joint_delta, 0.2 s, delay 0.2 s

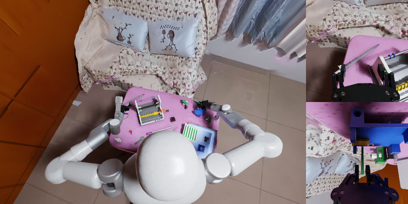R joints 75 68 -120 -75 -107 4 -25, 479 -369 84, 53 46 -71, -64 77 1, 14. L joints -42 71 70 -124 -88 14 45, 468 230 219, 81 -11 -58, -14 -99 -1, 69. Camera 46 33 1262, 37 -1 -93, -7 -100 -2

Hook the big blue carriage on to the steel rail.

R484478499520508512505499 L500500500500500500500501
